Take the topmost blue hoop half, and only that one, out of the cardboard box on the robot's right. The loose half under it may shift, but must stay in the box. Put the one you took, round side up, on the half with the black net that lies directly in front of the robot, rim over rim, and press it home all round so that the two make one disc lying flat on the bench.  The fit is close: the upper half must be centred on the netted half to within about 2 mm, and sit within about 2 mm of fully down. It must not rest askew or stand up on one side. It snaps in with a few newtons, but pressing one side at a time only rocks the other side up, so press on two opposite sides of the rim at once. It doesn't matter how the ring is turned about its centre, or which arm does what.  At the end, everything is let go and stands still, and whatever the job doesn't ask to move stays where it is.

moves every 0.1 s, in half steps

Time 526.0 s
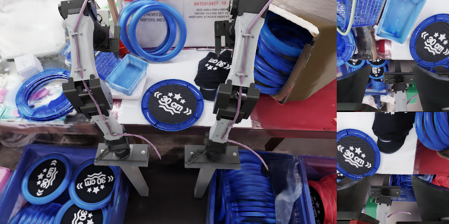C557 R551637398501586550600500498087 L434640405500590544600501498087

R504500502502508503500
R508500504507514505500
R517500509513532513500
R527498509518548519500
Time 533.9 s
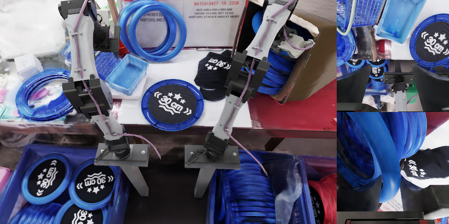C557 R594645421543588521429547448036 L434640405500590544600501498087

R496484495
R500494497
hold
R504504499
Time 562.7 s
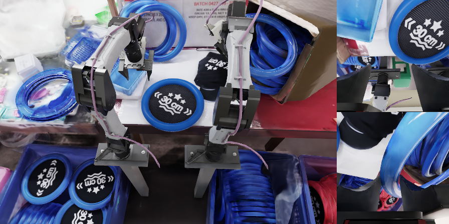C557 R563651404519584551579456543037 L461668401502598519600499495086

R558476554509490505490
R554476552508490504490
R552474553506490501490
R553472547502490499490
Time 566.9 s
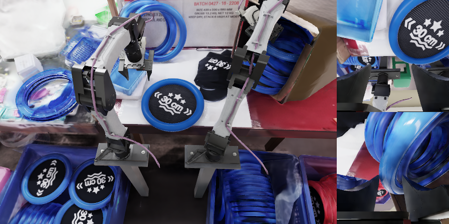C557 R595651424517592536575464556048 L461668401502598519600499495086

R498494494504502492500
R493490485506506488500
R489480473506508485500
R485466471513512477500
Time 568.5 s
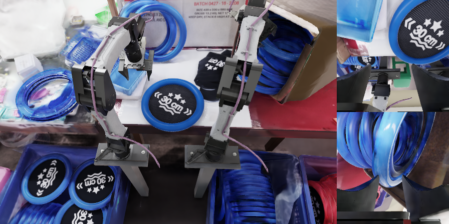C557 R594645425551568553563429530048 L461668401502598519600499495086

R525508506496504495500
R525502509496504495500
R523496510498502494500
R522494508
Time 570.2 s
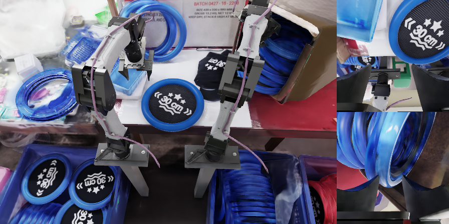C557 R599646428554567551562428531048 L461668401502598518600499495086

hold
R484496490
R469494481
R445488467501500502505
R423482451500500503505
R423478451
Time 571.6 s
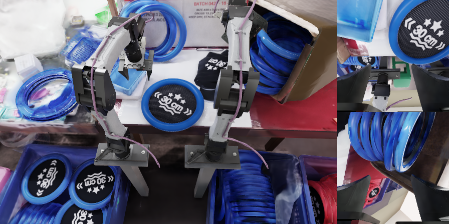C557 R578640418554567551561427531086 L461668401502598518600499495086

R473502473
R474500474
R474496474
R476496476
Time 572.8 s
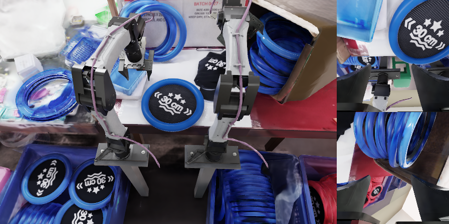C557 R574639414554567551562427530086 L461668401502598518600499495086

R499506498
hold
hold
hold
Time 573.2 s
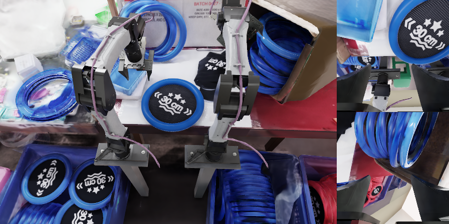C557 R574639414554567550562428530086 L461668401502598518600499495086

hold
hold
hold
hold
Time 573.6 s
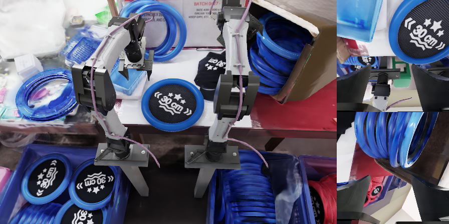C557 R574639414554567550562428530086 L461668401502598518600499495086

hold
hold
hold
hold
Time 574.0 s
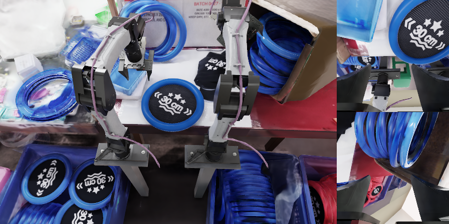C557 R574639414554567550562428530086 L461668401502598518600499495086

done
